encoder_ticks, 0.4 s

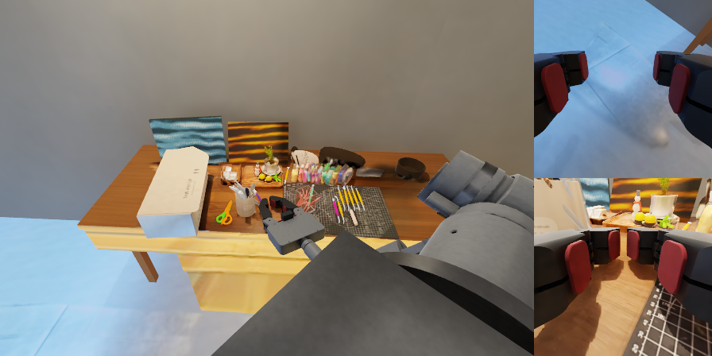R joints 100 -60 25 59 -74 -60 -39, 682 -571 30, 93 -30 -21, -31 -95 -1, 14. L joints -82 -92 107 -96 21 45 -28, 702 411 -63, 73 0 -68, 2 -100 2, 106. Torso joints 569. Base. Head -43 39. Camera 116 -39 789, 57 -53 -63, -68 -73 0
3188,1363,2333,2720,1210,1367,1602,14,1113,1007,3261,957,2289,2556,1725,106,569,0,0,2048,1559,2491

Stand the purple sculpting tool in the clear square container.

3192,1358,2330,2705,1207,1368,1611,20,1113,1007,3261,957,2289,2556,1725,106,569,0,0,2048,1561,2491
